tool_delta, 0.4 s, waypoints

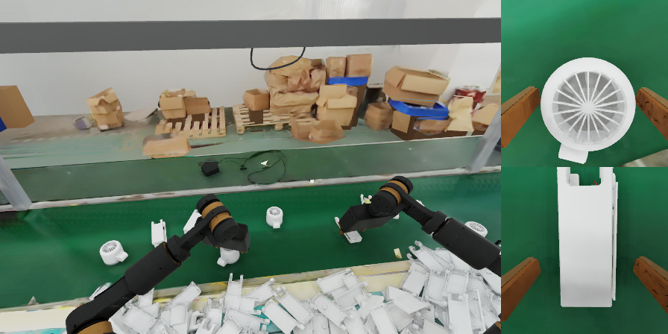R 342 619 566, -9 93 34, 98 2 21, 71. L -70 611 491, 9 94 34, 97 0 -25, 72. Base. Camera 654, 0 54 84, 100 1 0

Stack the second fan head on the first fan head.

R523501444500501500501 L497500507500500500499 B500500500
